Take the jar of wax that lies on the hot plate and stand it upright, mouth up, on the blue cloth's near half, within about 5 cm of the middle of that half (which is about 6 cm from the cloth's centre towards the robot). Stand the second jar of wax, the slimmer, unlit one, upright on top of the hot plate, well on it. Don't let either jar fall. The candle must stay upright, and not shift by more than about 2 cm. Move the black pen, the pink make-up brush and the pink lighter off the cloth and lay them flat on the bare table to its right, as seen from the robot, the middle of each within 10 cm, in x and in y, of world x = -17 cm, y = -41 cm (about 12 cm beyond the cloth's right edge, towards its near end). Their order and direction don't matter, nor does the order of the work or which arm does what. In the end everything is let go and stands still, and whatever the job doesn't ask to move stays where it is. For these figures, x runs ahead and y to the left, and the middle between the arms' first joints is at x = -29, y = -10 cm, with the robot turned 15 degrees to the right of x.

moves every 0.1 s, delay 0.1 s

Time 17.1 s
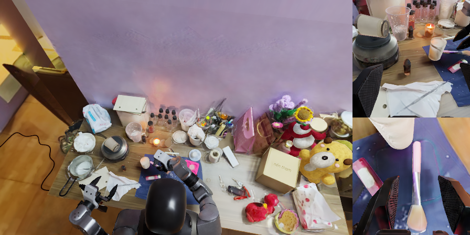C557 R480765348443578527547504588040e531734305 L429734319540529587591497459082e441741254

R495492503503498501500
R495492503503499501500
R495492503503499500500
R495492503
R495492502
R495492503503499501500
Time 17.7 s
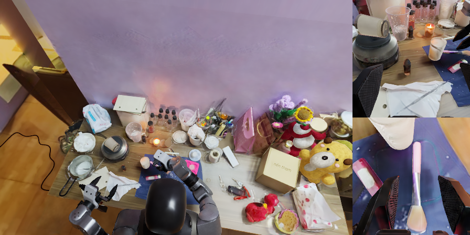C557 R479765348443578527547503588040e531734305 L429734319540529587591497459082e441741254

R495492503503499501500
R495492503503499501500
R495492503503498501500
R495492503503498501500
R495492503503499501500
R496492503
R496492503
R496492503
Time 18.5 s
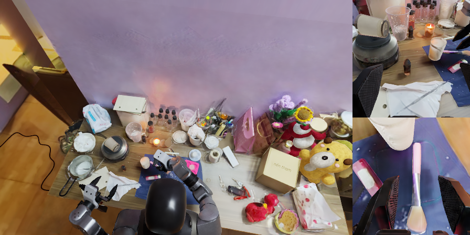C557 R479765348443578527547503588040e531734305 L429734319540529587591497459082e441741254

R495492503
R495492503502499501500
R494495503503497501500
R493497503503496501500
R492497504504496501500
R493499504503497501500
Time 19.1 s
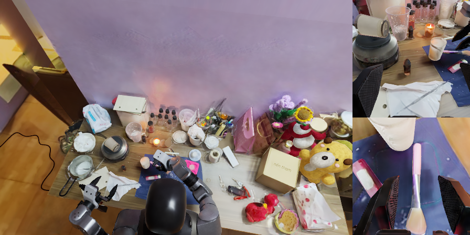C557 R479765349443577527546503589040e531734305 L429734319540529587591497459082e441741254

R493500504503496501500
R493498503503496501500
R494499502503497501500
R495500502503498501500
R496501502
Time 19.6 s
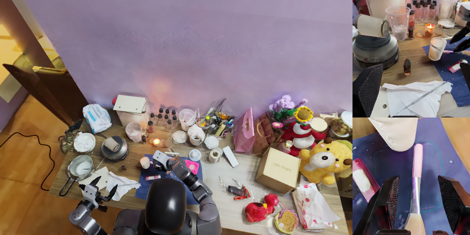C557 R478768349441577526543502590040e531734305 L429734319540529587591497459082e441741254

R496501503
R495501503
R495501503
R495501502
R495501502
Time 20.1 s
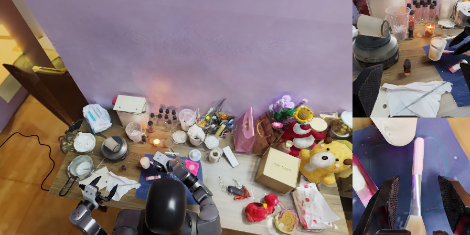C557 R478771349441577526543502590040e531735304 L429734319540529587591497459082e441741254

R495501502
R494501503
R495502502
R496504501
R500500500500500500500
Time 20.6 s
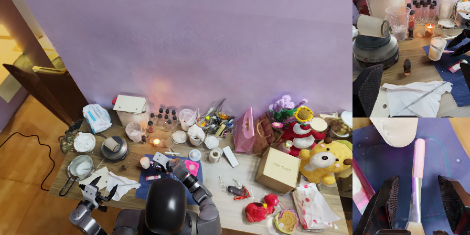C557 R477772350440575527541501591040e531736304 L429734319540529587591497459082e441741254

R500500500
hold
hold
R501500500500500500460
R501500500500500500460
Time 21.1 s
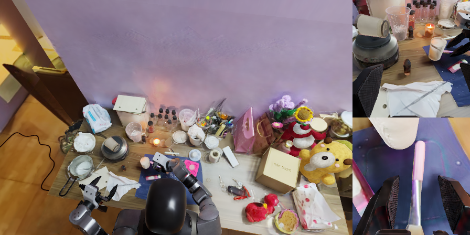C557 R476772349439574526541501591032e531736303 L429734319540529587591497459082e441741254

R501500502501501499475
R502500502501501499488
R502500502501501499488
R502500502501501499488
R504494503
R506488503
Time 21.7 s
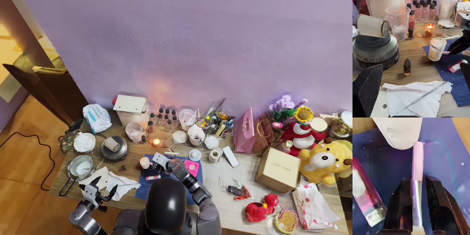C557 R476772349438574526540502591012e531736303 L429734319540529587591497459082e441741254

R510476504
R510465506
R504464505503498502490
R500472503502498502490
R498482502
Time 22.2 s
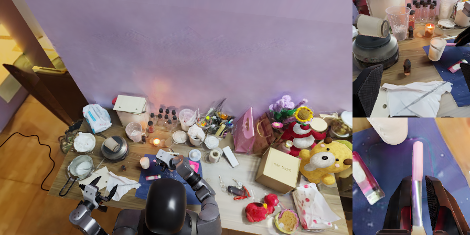C557 R482765350441576526542502591012e534734305 L429734319540529587591497459082e441741254

R497487503
R495490503503499502490
R496490504503499502490
R496490504503499502490
R495490503503499502490
R495490503503499502490
R496491503503499502490
